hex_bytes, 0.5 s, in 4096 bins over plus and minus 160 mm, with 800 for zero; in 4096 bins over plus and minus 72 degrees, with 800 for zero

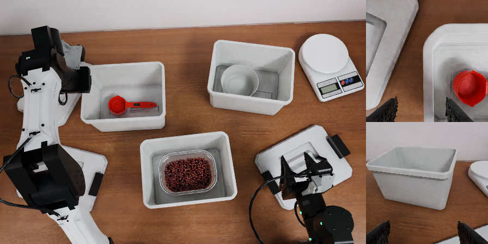R 244 744 164, -16 16 97, 99 7 15, 53. L -325 781 393, -1 96 29, 100 0 2, 39. Camera 913, -4 94 33, 100 4 0

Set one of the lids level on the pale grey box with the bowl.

6F4A0F76D71B5059AA6518E8BAC5FC74C8DC92FFFF
